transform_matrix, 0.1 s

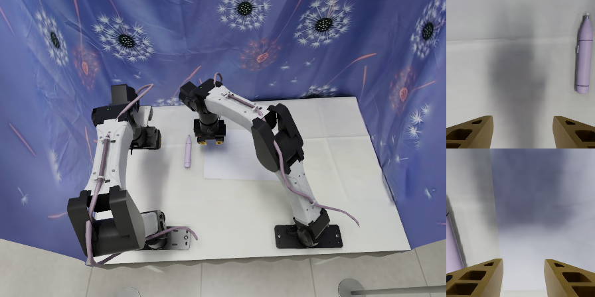R 311 66 69, -1 -2 -100, 0 -100 2, 30. L 257 262 155, 29 -1 -96, -1 -100 0, 44. Camera -164 29 870, 49 0 -87, -1 -100 0
right matrix: 1.000 0.002 -0.013 0.311 0.001 -1.000 -0.024 0.066 -0.013 0.024 -1.000 0.069; gripper: 0.030
left matrix: 0.956 -0.007 0.294 0.257 -0.005 -1.000 -0.006 0.262 0.294 0.004 -0.956 0.155; gripper: 0.044

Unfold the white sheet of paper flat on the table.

right matrix: 0.985 0.006 0.171 0.298 0.007 -1.000 -0.001 0.016 0.171 0.002 -0.985 0.127
left matrix: 0.956 -0.008 0.294 0.257 -0.006 -1.000 -0.006 0.262 0.294 0.004 -0.956 0.155; gripper: 0.045
